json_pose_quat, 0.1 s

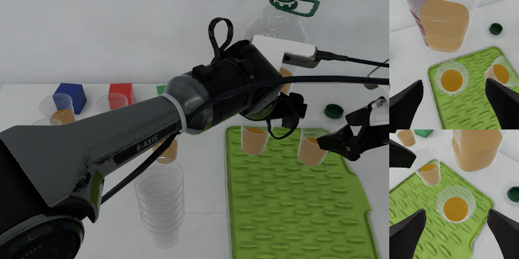R 424 -234 107, 54 46 -70, 65 -76 0, 82. L 449 -93 135, 61 -25 -75, -34 -94 3, 82. Camera 27 19 511, 70 0 -71, 0 -100 0
{"right": {"position": [0.424, -0.234, 0.107], "rotation": [0.133, -0.865, -0.320, -0.364], "gripper": 0.082}, "left": {"position": [0.449, -0.093, 0.135], "rotation": [0.074, 0.923, -0.159, 0.343], "gripper": 0.082}}

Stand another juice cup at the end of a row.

{"right": {"position": [0.424, -0.234, 0.108], "rotation": [0.134, -0.865, -0.319, -0.364]}, "left": {"position": [0.448, -0.089, 0.107], "rotation": [0.056, 0.933, -0.160, 0.319], "gripper": 0.083}}
